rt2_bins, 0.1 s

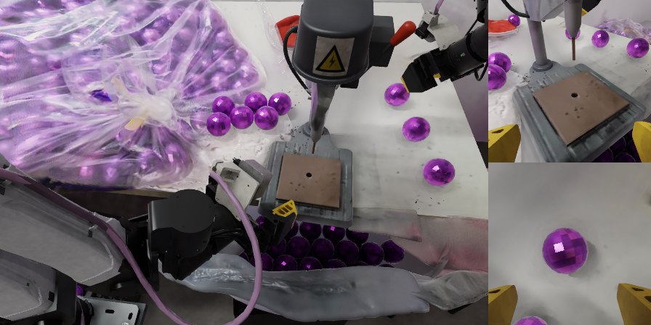R 519 -275 97, 43 31 -85, 56 -83 -2, 71. L 206 23 106, 77 -60 -23, -61 -79 -1, 79. Camera -77 1 550, 60 12 -79, 12 -99 -5

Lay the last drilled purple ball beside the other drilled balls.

0 128 128 128 128 129 128 61 128 128 128 128 128 128 40
